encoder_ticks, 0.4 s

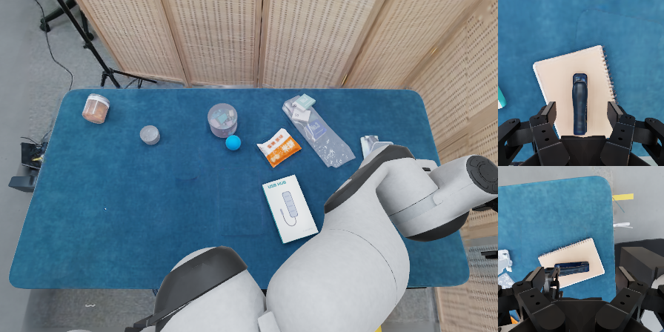R joints -10 -25 -19 -142 -9 116 22, 351 -458 299, -1 1 -100, -100 1 1, 85. L joints -55 42 -1 -81 1 123 -104, 412 -350 131, 1 0 -100, 6 -100 0, 62. Camera 233 23 871, 36 2 -93, 8 -100 1
1939,1759,1827,433,1949,3373,2303,85,1424,2523,2040,1123,2056,3448,859,62

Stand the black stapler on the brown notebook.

1939,1759,1827,433,1949,3373,2303,85,1424,2523,2041,1121,2056,3448,859,62
